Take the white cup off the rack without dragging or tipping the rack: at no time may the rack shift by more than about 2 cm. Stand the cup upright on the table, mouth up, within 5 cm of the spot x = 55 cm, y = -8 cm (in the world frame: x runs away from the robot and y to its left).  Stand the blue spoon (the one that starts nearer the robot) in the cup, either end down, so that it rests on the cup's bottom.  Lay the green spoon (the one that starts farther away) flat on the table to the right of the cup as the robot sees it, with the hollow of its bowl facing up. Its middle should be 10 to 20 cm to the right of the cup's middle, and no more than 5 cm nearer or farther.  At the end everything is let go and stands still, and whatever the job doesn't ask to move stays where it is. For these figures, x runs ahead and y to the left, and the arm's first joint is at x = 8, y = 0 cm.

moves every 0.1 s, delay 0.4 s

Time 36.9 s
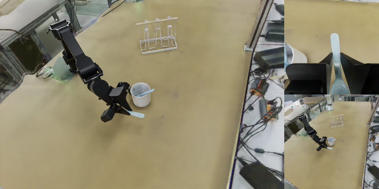C549 R471670367563574476464501407013

R500512500
R499511499
R499506499
hold
hold
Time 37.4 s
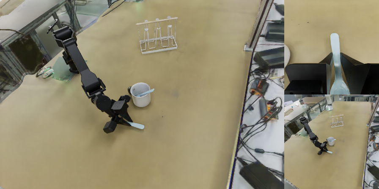C549 R470687365563574476463501407013

hold
R500499500500501500523
R501499500500500500523
R499501500500500500521
hold
hold
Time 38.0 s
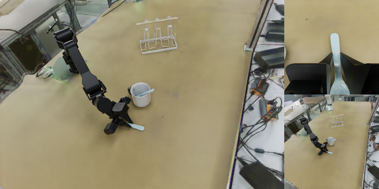C549 R469689365563574476463501407014

hold
hold
R500491500
R500483500
R497470501500500500507
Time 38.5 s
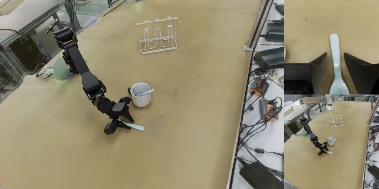C549 R469689365563574476463501407037

R493461502500500500507
R488457504499501500517
R486456506499501500511
R488467505500500501511
R492476503
R496490502
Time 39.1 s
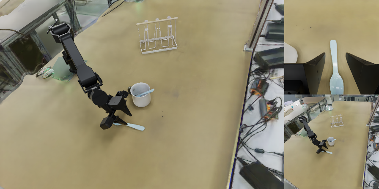C549 R467676366563574475462501407047

R499496501
hold
hold
hold
hold
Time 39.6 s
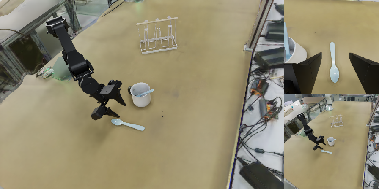C549 R463664367562574475462500408059

hold
hold
hold
hold
hold
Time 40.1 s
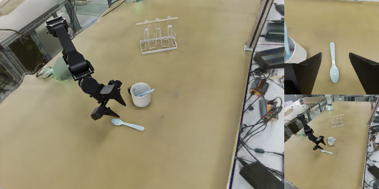C549 R463664367562574475462500408059

hold
hold
hold
hold
hold
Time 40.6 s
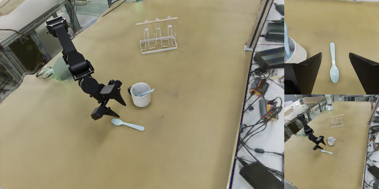C549 R463664367562574475462500407059

done
